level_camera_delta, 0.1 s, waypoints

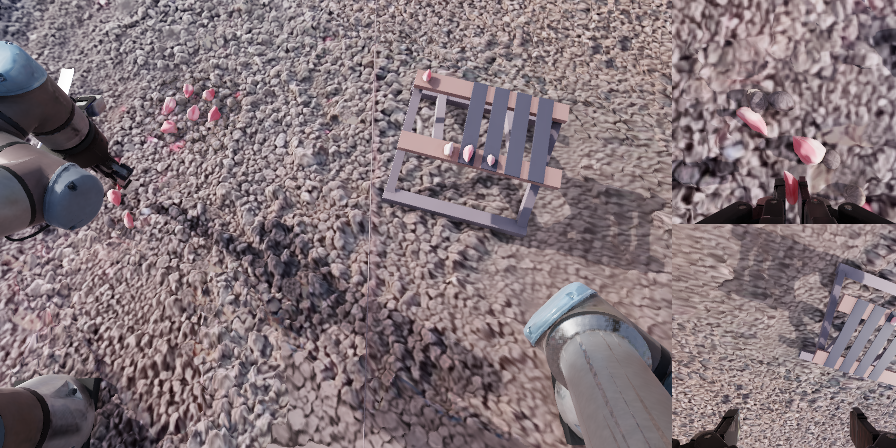R 523 346 332, -4 88 47, -100 -1 -5, 87. L -418 711 352, 0 100 -1, -89 0 45, 12. Camera 764, 1 94 34, 100 -1 0

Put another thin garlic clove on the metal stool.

R500500500500500500501 L514493496501500500488
